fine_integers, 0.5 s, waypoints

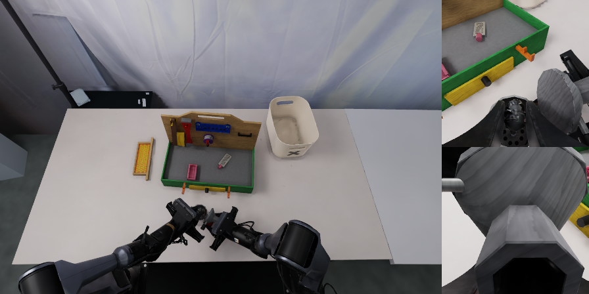R 185 18 62, 45 75 -48, 85 -52 -1, 40. L 203 58 128, 58 -58 -58, -71 -70 -1, 21. Camera -7 -1 988, 48 -3 -88, -2 -100 2
18513,1752,6154,-20461,-11348,-12018,3996,20310,5775,12774,23236,-9738,12096,2069

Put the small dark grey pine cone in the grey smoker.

18508,1754,6149,-20460,-11350,-12014,0,20602,5698,11817,23184,-9819,12113,1802
